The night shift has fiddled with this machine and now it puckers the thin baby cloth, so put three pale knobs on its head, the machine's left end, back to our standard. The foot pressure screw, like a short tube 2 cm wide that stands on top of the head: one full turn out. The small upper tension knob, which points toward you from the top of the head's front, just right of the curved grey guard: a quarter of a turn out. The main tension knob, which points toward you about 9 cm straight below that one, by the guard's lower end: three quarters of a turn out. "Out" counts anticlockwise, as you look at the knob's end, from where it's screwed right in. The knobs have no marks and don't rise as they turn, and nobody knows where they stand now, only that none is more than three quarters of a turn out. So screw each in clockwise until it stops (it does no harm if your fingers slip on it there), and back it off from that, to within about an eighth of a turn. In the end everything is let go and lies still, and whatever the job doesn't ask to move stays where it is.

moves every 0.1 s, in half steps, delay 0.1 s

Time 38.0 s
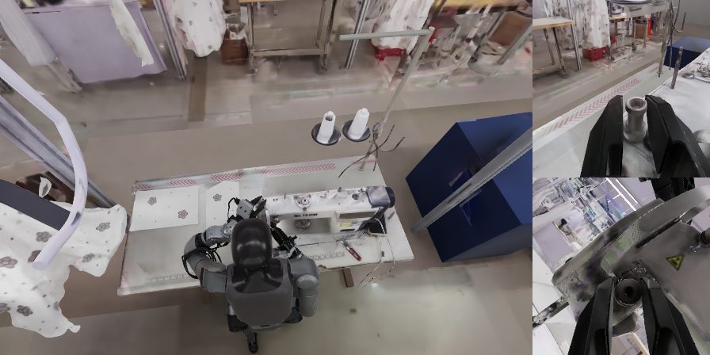C559 R503756356438457566562422507023e534763286 L497726373566504575575501434020e431749331

R497500496500500500512 L498502504498498499510
R494506495 L496504503
R494508495 L498504504
R495506496 L498504504
R497506496 L498502504
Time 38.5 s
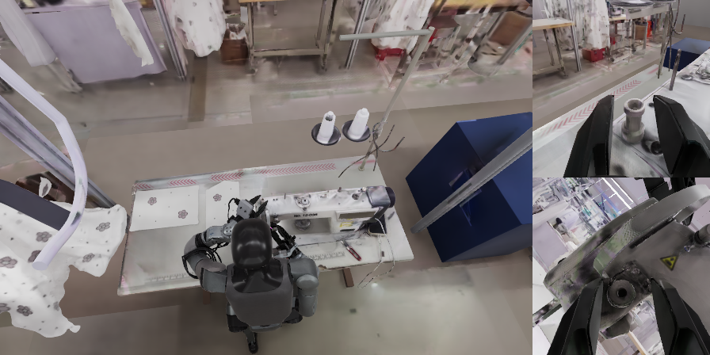C559 R503755356439456565562422506035e534763287 L497726373566504575575500434029e431749331

L500502500
hold
R502502501503498490500 L501500498502510501500
R500504500505496480500 L502500496502520501500
R498504499510490456500 L500498500502542501500
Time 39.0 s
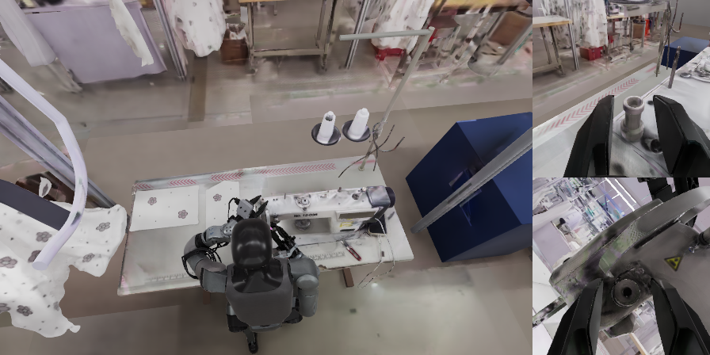C559 R503756356435459564558419507035e536763287 L497727372570506572572500430029e430748330

R497504501515488436500 L501496498503562499500
R501502503518484417500 L499494497501582498500
R503498504519484409500 L499492497503590499500
R503494504516482408500 L496494498503594499500
R503492504515482409500 L495502496502596501500
